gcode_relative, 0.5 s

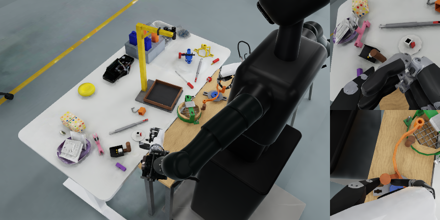R 238 -163 111, -11 51 -86, 95 30 5, 16, tips -15 125 191, -16 169 200, -26 128 150, -48 134 143, -69 139 137. L 345 330 95, 71 22 -67, -12 -90 -41, 33, tips 57 128 192, 60 184 201, 60 135 146, 80 139 136, 101 145 128. Camera -145 775 1143, 40 -48 -78, -77 -64 0

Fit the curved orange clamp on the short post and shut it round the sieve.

T1 G91 G1 X-2.1 Y26.6 Z-12.6 A-1.6 B0.4 C7.1 S0.0
T2 G91 G1 X0.0 Y0.0 Z0.0 A0.0 B0.0 C0.0 S37.0
